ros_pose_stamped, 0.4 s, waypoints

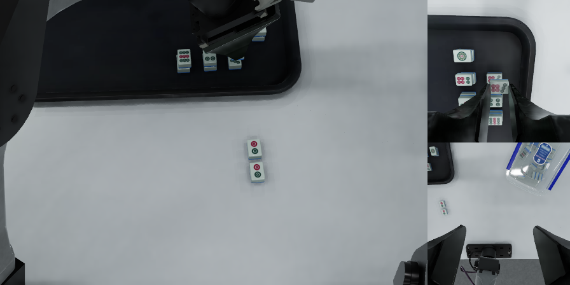R 271 -275 314, 49 0 -87, -1 -100 0, 87. L 340 -40 63, 6 -56 -82, -100 -7 -2, 22. Camera -114 -1 717, 43 -1 -90, 0 -100 1
right_pose: {position: {x: 0.2711, y: -0.2752, z: 0.3137}, orientation: {x: 0.968, y: -0.004, z: 0.251, w: 0.001}}
right_gripper: {position: 0.0870}
left_pose: {position: {x: 0.3398, y: -0.0396, z: 0.0630}, orientation: {x: 0.698, y: -0.652, z: 0.224, w: 0.195}}
left_gripper: {position: 0.0222}

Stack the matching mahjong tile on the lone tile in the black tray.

right_pose: {position: {x: 0.2709, y: -0.2750, z: 0.3138}, orientation: {x: 0.968, y: -0.005, z: 0.251, w: 0.000}}
left_pose: {position: {x: 0.3482, y: -0.0370, z: 0.0523}, orientation: {x: 0.703, y: -0.648, z: 0.215, w: 0.200}}
left_gripper: {position: 0.0116}
